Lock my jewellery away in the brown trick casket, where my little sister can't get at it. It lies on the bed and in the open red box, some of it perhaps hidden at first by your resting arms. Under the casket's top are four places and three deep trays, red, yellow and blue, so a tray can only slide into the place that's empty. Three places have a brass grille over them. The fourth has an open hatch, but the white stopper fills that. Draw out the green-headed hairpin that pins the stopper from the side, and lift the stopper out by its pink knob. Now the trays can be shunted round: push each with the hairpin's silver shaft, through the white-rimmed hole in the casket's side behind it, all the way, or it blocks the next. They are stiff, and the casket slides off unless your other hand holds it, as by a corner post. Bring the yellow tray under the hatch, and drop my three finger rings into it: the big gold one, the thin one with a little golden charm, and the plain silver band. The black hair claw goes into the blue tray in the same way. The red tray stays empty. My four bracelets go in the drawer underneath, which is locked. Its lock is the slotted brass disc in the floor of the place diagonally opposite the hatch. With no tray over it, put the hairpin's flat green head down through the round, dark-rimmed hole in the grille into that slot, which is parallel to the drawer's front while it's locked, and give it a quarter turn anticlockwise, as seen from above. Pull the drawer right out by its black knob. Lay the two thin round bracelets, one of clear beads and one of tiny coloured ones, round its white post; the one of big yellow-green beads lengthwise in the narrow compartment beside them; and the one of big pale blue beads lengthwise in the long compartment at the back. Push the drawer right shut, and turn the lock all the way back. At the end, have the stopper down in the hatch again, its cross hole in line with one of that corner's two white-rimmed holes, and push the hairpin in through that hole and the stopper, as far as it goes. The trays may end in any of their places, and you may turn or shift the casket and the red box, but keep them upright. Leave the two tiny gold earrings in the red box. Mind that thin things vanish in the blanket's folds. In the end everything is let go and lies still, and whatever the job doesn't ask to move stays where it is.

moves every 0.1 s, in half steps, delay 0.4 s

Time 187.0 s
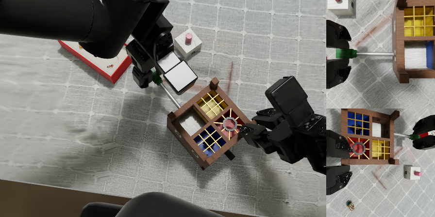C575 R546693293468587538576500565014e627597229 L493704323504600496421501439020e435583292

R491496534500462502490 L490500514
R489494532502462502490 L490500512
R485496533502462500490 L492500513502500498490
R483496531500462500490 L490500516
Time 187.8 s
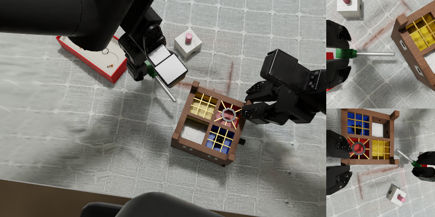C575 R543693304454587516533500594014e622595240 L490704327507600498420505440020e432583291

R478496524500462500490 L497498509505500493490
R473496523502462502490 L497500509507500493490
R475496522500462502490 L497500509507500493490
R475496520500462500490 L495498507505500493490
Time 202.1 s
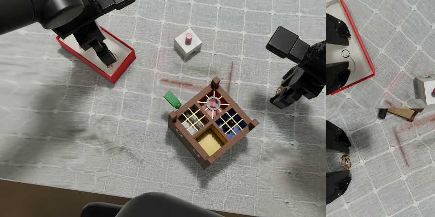C575 R572718318485598509554500584035e607604254 L462712344515598508548500412034e419598286

R500500500500500500494 L498498502500500500494
R500502502500500500494 L498502502500500500494
R500502502500500500488 L498502500500500500488
R500502500500500500488 L500502500500500500488
R500500498500500500488 L500502500500500500488
R500500498500500500494 L500502498500500500488
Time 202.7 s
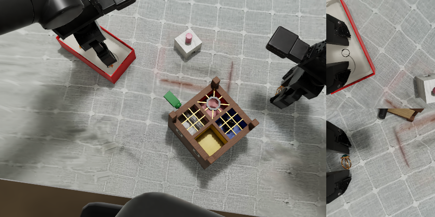C575 R572718318485598509554500584033e607604254 L462712343515598508548500412032e418598286

R500502498500500500494 L498498498500500500489
R500502498500500500494 L498498500500500500490
R500500498500500500504 L498500500500500500491
L498500500500500500494
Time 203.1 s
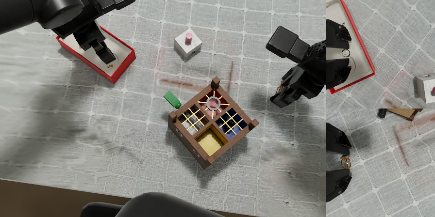C575 R572719319485598510554500584030e607604254 L462712343516598508548500412019e418598285

L498500500500500500494
L500500500500500500504
L500502500
R500502498 L500504500
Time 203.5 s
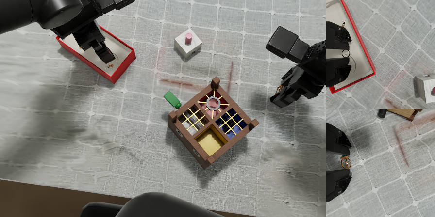C575 R572719319485598510554500584030e607604254 L462712343516598508548500412016e418598285

L500506502
R500500500 L500500500
hold
hold
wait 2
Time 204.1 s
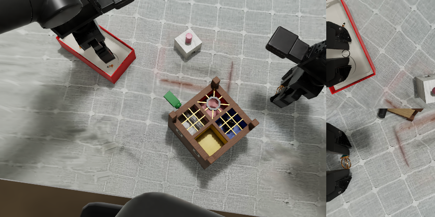C575 R572719318485598510554500584030e607604254 L462712343516598508548499412016e418598285

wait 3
R502480500 L499466496
R504460497 L499432494
R503446504 L525414482502498498500
R499444506 L551416463503496495500
R497464507 L572424444501496496500
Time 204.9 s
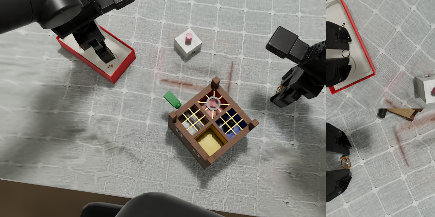C575 R572718318486599509554500584030e608603254 L462711343515599508548499412016e417597285

R499484506 L573428441501496496500
R498494502 L580436434501496496500
R500496502 L580444432501496496500
R499496504 L587460427499496496500
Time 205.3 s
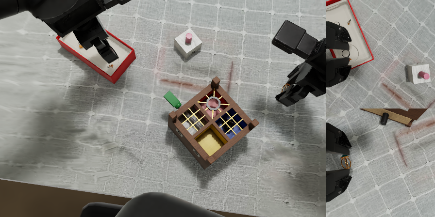C575 R573710317486599509554500584030e610599253 L467697337515598509550500413016e413590284

R501496504 L589472423499498496500e524494512
R501496504 L592488418499498496500e529498514
R499496504 L586496421502496498500
R499494504 L588506417499496496500
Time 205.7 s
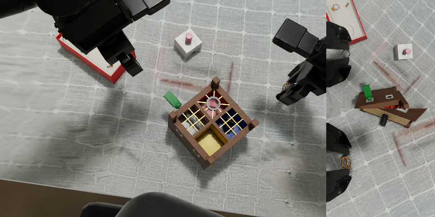C575 R573709317486599509554500584030e611599253 L482685324517598511553501415016e413589284

R499496504 L587510415499498496500
R501496504 L585516415500496498500
R501496504 L587518415500496498500
R501496506 L584524417499496496500
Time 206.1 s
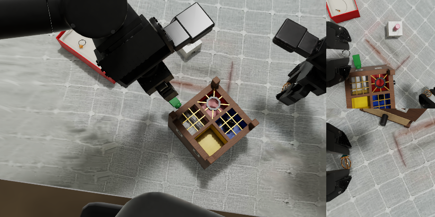C575 R573709317486599509554500584030e611599253 L500682309519597513556501417016e419590287

R499496506 L580526420
R499496504 L548546447e547528502
R499494504 L520560474498500500500e528526497
R501496504 L498542500
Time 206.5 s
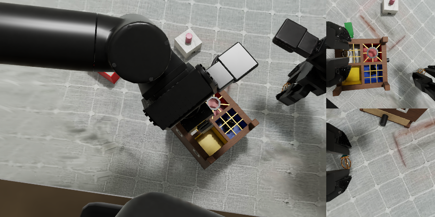C575 R573709317486599509554500584030e611599253 L518685293520597516559501419016e429596289

R501496504 L499516496
R501496504 L504500499
R499496504
R499496504
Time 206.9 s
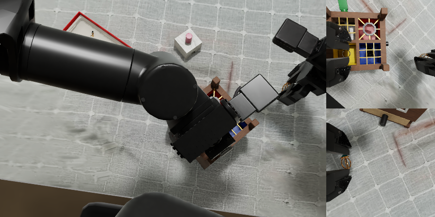C575 R573709317485599509554500584030e611599253 L526693285521597515560500420017e437602289

R499496504
R501496504
R501496504
R501498504
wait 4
